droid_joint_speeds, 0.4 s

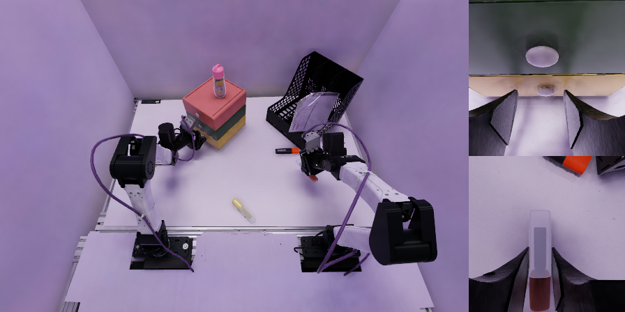R joints 4 73 40 -20 -15 -18, 294 -250 79, 55 29 -78, 45 -89 -1, 25. L joints -1 118 50 48 38 12, 481 198 54, 74 -62 -27, -65 -76 -1, 54. Camera -127 20 854, 52 2 -85, 0 -100 -2

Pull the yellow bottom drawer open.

[0.00, 0.01, 0.01, -0.02, 0.00, -0.01, 1.00, 0.00, 0.00, 0.00, -0.01, 0.01, -0.01, 0.34]
